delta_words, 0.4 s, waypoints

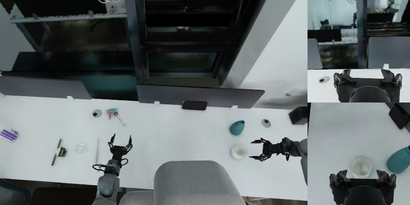R 557 1177 332, -56 81 19, 32 0 95, 88. L -189 1084 393, 10 25 96, 99 0 -11, 89. Camera 1301, -1 87 49, 100 1 0

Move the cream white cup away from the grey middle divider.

done
